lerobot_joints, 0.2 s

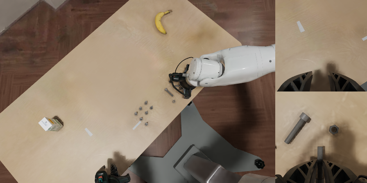R joints -12 -48 -17 -88 99 55 -19, 443 -162 27, 13 6 -99, 63 -78 3, 7. L joints 6 -3 15 -115 -83 41 4, 408 303 132, 46 -22 -86, -44 -90 0, 21. Camera 409 138 892, 17 -15 -97, -69 -73 -1
{"right_j1.pos": -11.5, "right_j2.pos": -47.9, "right_j3.pos": -17.4, "right_j4.pos": -87.9, "right_j5.pos": 99.3, "right_j6.pos": 55.1, "right_j7.pos": -18.5, "right_grip.pos": 8, "left_j1.pos": 6.3, "left_j2.pos": -3.0, "left_j3.pos": 14.5, "left_j4.pos": -115.3, "left_j5.pos": -83.4, "left_j6.pos": 40.6, "left_j7.pos": 4.0, "left_grip.pos": 27}

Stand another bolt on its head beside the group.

{"right_j1.pos": 0.3, "right_j2.pos": -53.9, "right_j3.pos": -32.9, "right_j4.pos": -84.9, "right_j5.pos": 70.7, "right_j6.pos": 49.7, "right_j7.pos": 16.2, "right_grip.pos": 0, "left_j1.pos": 6.3, "left_j2.pos": -3.0, "left_j3.pos": 14.5, "left_j4.pos": -115.3, "left_j5.pos": -83.4, "left_j6.pos": 40.6, "left_j7.pos": 4.0, "left_grip.pos": 27}
